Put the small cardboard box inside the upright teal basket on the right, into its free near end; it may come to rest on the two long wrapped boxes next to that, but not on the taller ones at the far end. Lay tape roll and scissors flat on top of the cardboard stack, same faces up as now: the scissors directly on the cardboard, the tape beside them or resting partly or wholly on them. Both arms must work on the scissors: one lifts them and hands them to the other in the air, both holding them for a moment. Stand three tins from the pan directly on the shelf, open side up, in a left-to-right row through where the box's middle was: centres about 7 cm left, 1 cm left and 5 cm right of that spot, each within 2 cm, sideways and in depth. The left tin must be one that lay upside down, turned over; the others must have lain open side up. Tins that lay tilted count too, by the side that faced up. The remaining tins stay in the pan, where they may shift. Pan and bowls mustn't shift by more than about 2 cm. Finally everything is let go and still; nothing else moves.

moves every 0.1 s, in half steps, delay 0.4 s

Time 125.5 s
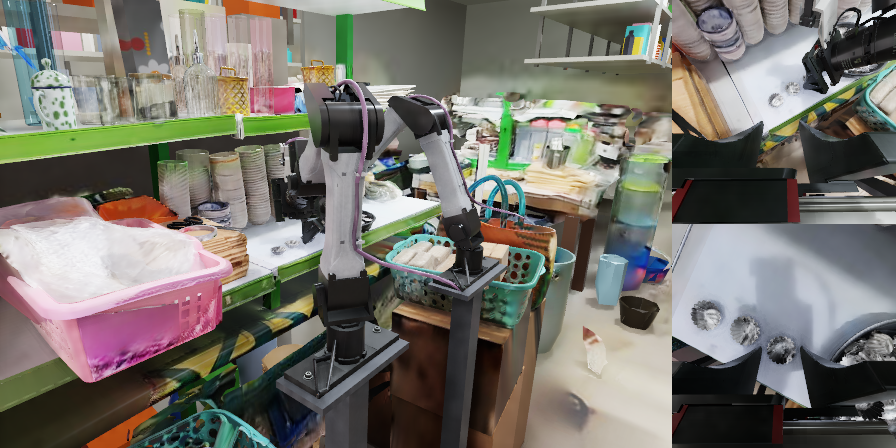C517 R477604559432572514520500598062 L471578516470541586595501532056

R575434477499496502500
R566446477499496502500
R544462485
R536466491500494503500
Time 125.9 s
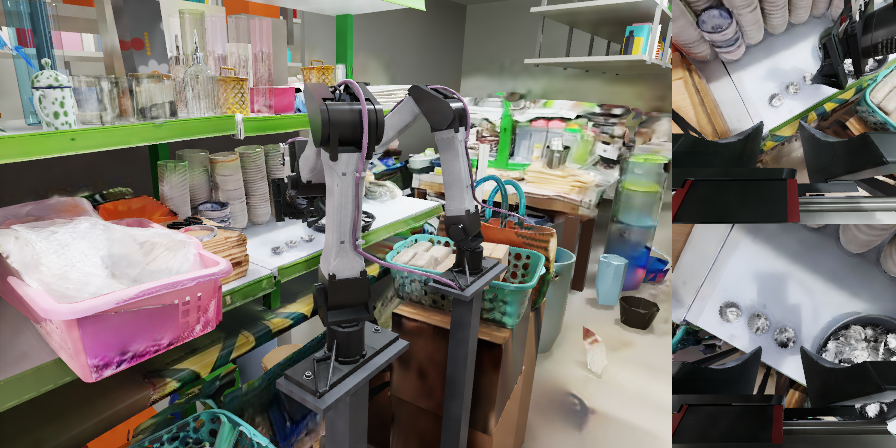C517 R482590556429569515520498598062 L471578516470541586595501532056

R537472490498496499500
R540472490
R532468493
R528472495500496503500
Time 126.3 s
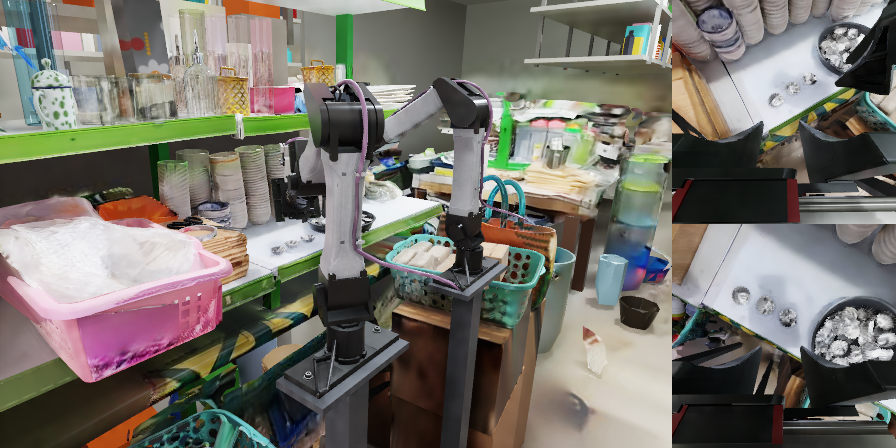C517 R492583552429569514520500598062 L471578516470541586595501532056

R525478495
R521482494
R519480496
R518482497
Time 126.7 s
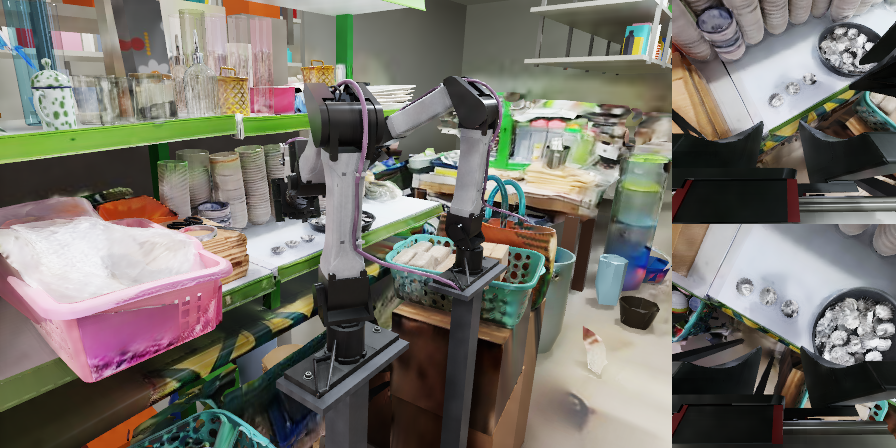C517 R497580550431571513519500598062 L471578516470541586595501532056

R513490500500500500500
R506498502
R506498502
R506498502
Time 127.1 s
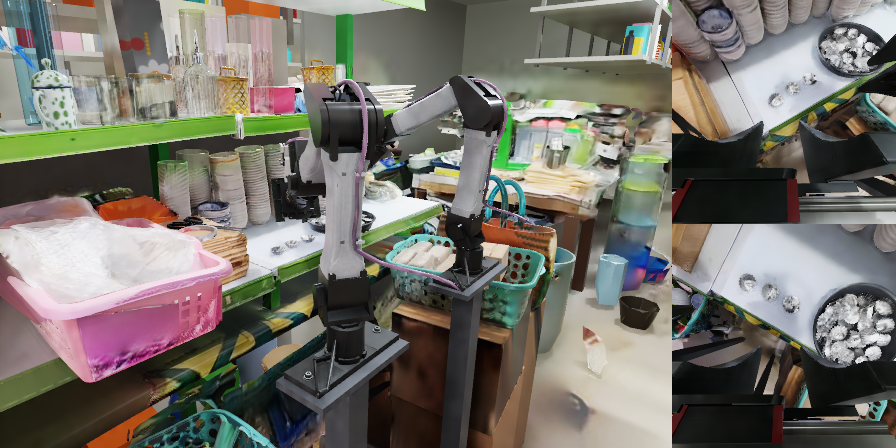C517 R500578549431571513519501598062 L471578516470541586595501532056

R506498502
R506498502
R506498502
R506498502
R503498503
R503498503
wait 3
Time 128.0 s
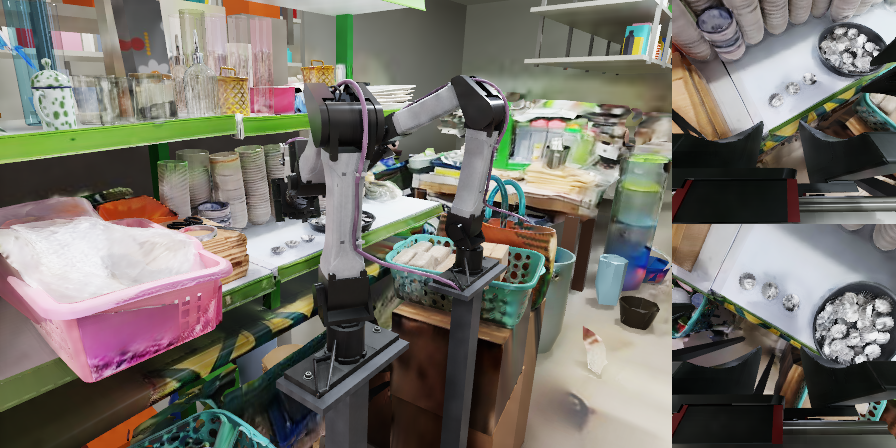C517 R501578549431571513519501598062 L471578516470541586595501532056

hold
hold
hold
hold
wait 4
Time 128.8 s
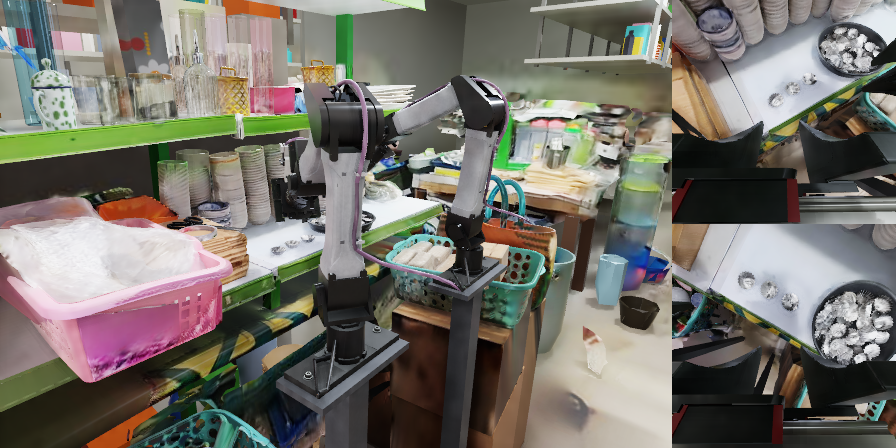C517 R501578549431571513519501598062 L471578516470541586595501532056

hold
hold
hold
hold
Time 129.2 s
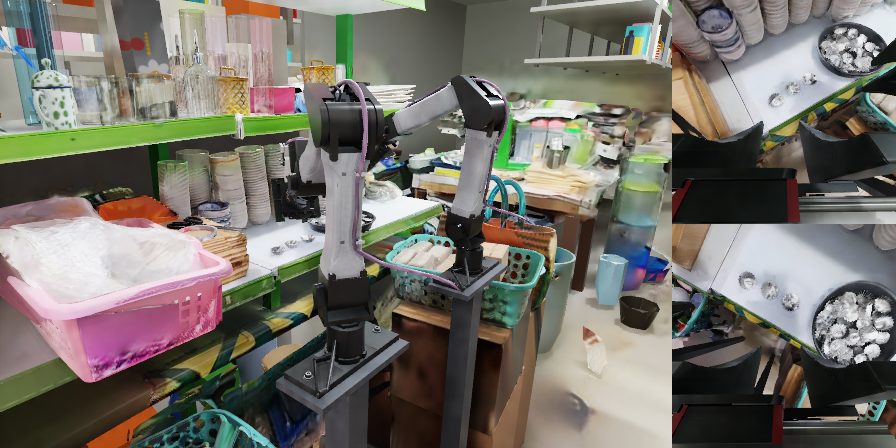C517 R501578549431571512519501598062 L471578516470541586595501532056

hold
hold
hold
hold
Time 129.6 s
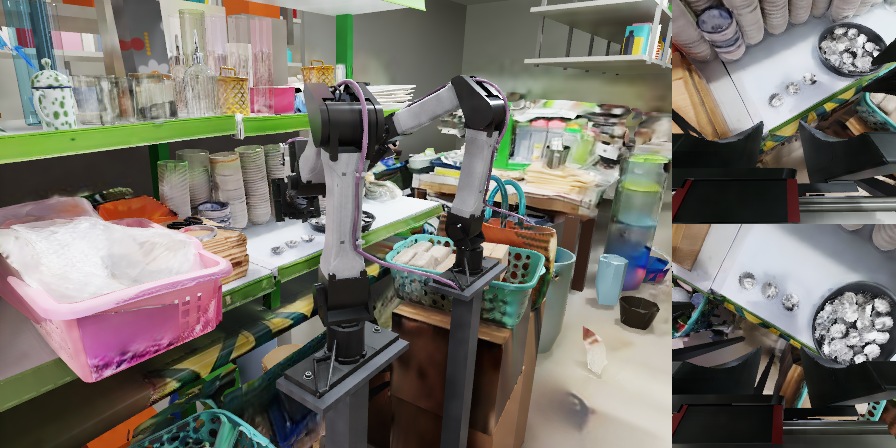C517 R501578549431571513519501598062 L471578516470541586595501532056

hold
hold
hold
hold
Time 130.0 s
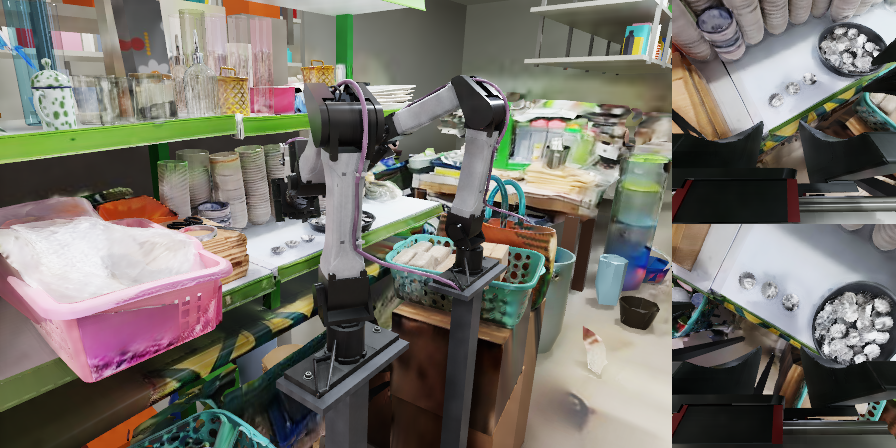C517 R501578549431571513519501598062 L471578516470541586595501532056

done
